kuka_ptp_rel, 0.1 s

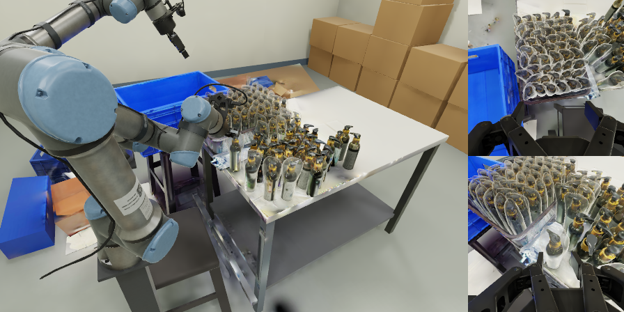R joints -52 -79 -144 0 95 -6, 433 -46 214, 51 52 -68, 71 -70 0, 43. L joints -45 -54 -111 -84 70 40, 376 311 418, 47 -1 -88, 0 -100 1, 88. Camera 122 -864 761, 30 74 -59, 93 -38 0

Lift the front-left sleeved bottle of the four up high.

R: PTP_REL {A1 0.09, A2 -1.20, A3 0.11, A4 1.16, A5 -0.14, A6 0.04}
